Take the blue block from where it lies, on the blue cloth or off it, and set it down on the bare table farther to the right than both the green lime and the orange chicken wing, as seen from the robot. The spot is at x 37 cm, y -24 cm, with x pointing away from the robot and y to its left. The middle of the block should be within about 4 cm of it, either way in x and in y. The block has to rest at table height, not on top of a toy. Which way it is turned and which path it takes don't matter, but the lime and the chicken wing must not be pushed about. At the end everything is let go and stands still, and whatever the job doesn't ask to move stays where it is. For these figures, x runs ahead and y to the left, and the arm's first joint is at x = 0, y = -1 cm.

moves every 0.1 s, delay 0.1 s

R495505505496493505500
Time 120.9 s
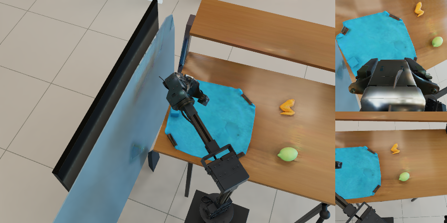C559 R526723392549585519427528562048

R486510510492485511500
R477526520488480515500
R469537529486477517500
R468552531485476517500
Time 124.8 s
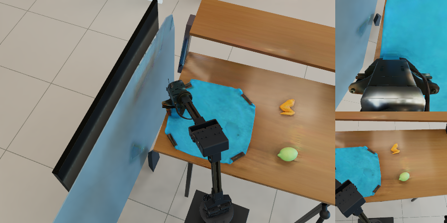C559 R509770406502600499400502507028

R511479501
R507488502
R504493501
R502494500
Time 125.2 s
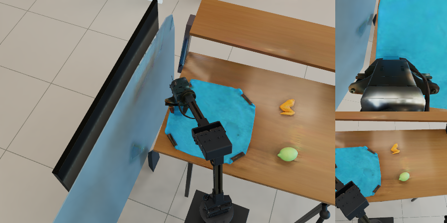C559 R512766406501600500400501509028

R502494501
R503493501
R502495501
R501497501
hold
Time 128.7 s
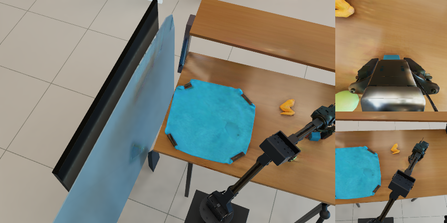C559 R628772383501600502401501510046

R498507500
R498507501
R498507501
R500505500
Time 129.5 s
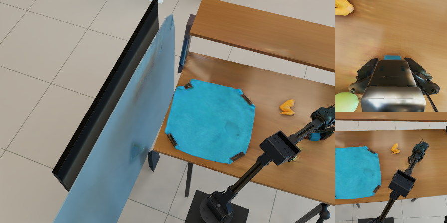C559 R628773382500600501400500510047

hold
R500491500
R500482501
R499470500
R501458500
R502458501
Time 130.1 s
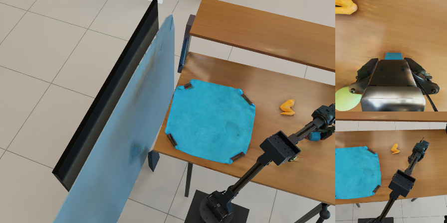C559 R627769382498600499401498510047

R502460502
R501475501
R501488500
R500494499
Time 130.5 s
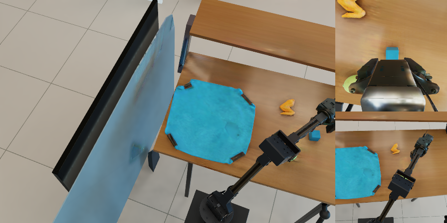C559 R628759382499600500400499510047

R500494499
R499494500
R499494499
R499495500
R500496501
R501498499
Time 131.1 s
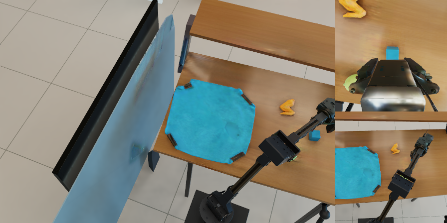C559 R628758382499600500400499510047

hold
hold
hold
hold
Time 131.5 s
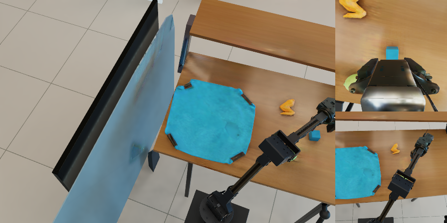C559 R628757382499600501400499510047

hold
hold
hold
hold
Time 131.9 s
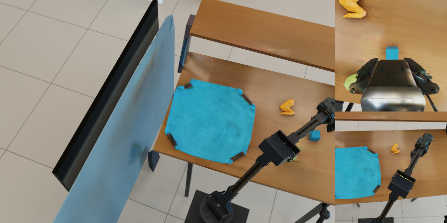C559 R628757382500600501400499510047

hold
hold
hold
hold
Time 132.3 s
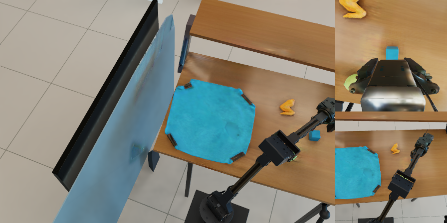C559 R628757382500600501400499510047

done
